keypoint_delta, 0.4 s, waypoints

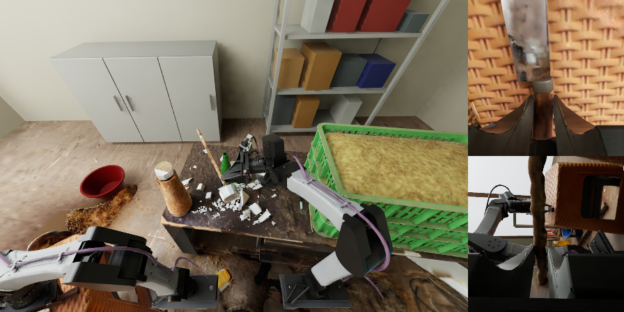R -40 495 380, -98 18 5, 19 97 18, 14. L -531 658 60, -29 94 -20, -52 2 85, 20. Camera 802, -1 71 70, 100 1 0

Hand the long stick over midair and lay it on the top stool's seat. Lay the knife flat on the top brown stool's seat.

R500503502502514497497488491 L503508501509499482488500516
